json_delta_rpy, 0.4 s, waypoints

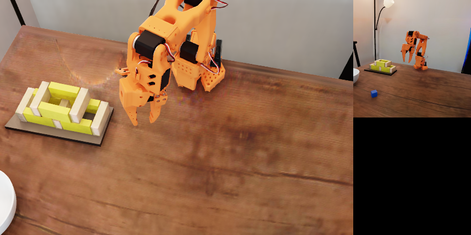R 172 -56 106, 18 -8 -98, 53 -83 16, 22. Camera 529 74 700, -52 -11 -84, -21 98 0

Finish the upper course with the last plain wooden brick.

{"done": true}
